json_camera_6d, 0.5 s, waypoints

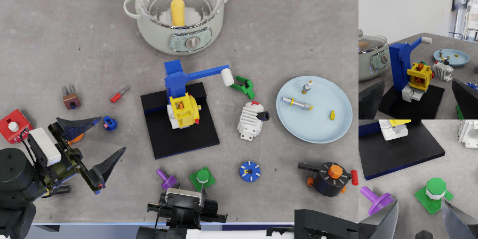R 25 159 827, 12 -49 86, 99 16 -5, 49. L -138 32 705, 77 -51 37, 63 70 -33, 80. Camera 878, 0 -41 -91
{"right": {"position": [0.025, 0.159, 0.827], "rotation": [0.110, -0.855, -0.506, 0.987, 0.156, -0.048], "gripper": 0.049}, "left": {"position": [-0.138, 0.032, 0.705], "rotation": [0.089, -0.489, -0.868, 0.627, 0.705, -0.333], "gripper": 0.080}}

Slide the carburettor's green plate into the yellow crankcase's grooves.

{"right": {"position": [0.042, 0.166, 0.827], "rotation": [0.143, -0.807, -0.573, 0.971, 0.228, -0.078], "gripper": 0.050}, "left": {"position": [-0.138, 0.032, 0.705], "rotation": [0.089, -0.488, -0.868, 0.627, 0.705, -0.332], "gripper": 0.080}}
